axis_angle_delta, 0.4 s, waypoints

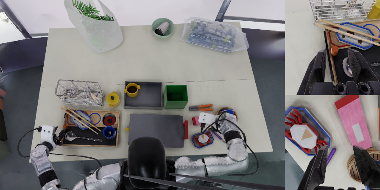R 218 -325 56, 11 8 -99, 94 -33 8, 40. L 211 388 111, 77 -20 -61, -24 -97 2, 34. Camera -26 20 1103, 37 -1 -93, -3 -100 0

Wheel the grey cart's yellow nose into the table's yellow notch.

right position: 2.7 4.9 2.4; rotation: 0.08 -0.26 0.96 30.0; gripper: 4.0
left position: 0.0 0.0 0.0; rotation: -0.82 -0.38 0.42 0.1; gripper: 3.4
